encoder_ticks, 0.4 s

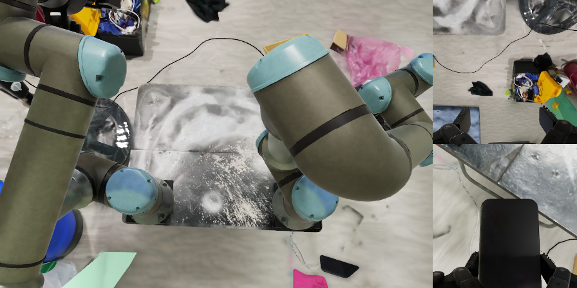R joints 28 -99 139 -120 -91 -3, 248 -415 59, -10 16 -98, 85 53 1, 75. L joints 72 -128 111 -104 -82 -15, 372 293 437, 51 0 -86, 0 100 0, 87. Camera -114 -3 981, 30 3 -95, 3 -100 -2
2372,924,3629,686,1010,2014,75,2871,597,3316,868,1120,1879,87

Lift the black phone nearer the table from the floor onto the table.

2454,931,3630,675,1014,2037,35,2871,597,3316,868,1120,1879,87
